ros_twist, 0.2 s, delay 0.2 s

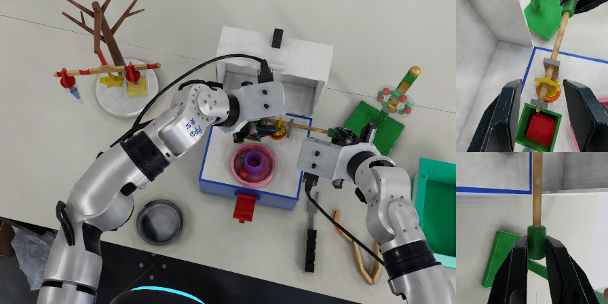R 394 -176 132, 66 30 -69, 73 -3 69, 13. L 399 -68 154, 30 -66 -68, -95 -27 -16, 35. Camera 74 -52 946, 30 6 -95, 18 -98 0

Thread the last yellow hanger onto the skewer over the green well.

right_twist: {linear: {x: 0.000, y: 0.000, z: 0.000}, angular: {x: 0.00, y: 0.00, z: 0.00}}
right_gripper: {position: 0.000}
left_twist: {linear: {x: -0.062, y: 0.128, z: 0.004}, angular: {x: -0.19, y: 0.01, z: 0.03}}
left_gripper: {position: 0.035}
